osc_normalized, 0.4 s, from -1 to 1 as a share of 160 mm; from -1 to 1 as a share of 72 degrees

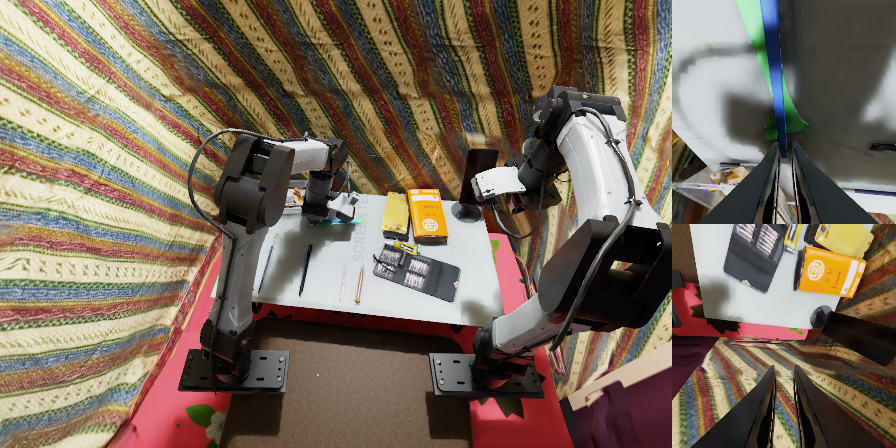R 260 -303 223, 20 -5 -98, 97 14 19, 21. L 397 112 16, 11 14 -98, -99 11 -10, 16. Camera -229 43 746, 64 1 -77, 2 -100 0

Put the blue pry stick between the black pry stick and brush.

[0.000, 0.000, 0.000, 0.000, 0.000, 0.000, 0.58, -0.005, 0.004, 0.000, 0.000, 0.000, 0.000, 0.70]
